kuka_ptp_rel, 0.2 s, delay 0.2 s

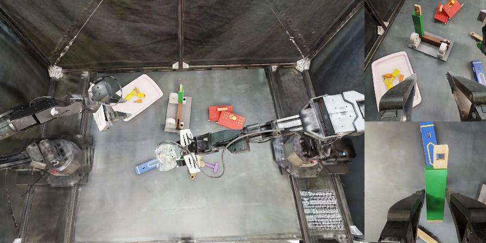R joints 2 15 18 -1 24 -10, -12 36 78, -1 54 -84, 97 20 11, 30. L joints 34 -41 55 -22 28 29, 138 201 199, 25 -73 -64, -95 -32 -1, 49. Camera -171 24 869, 35 -2 -94, -4 -100 1

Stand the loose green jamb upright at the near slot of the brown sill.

R: PTP_REL {A1 -1.32, A2 0.16, A3 4.89, A4 0.04, A5 -12.66, A6 1.87}
R: GRIP(0.0)
L: GRIP(50.1)
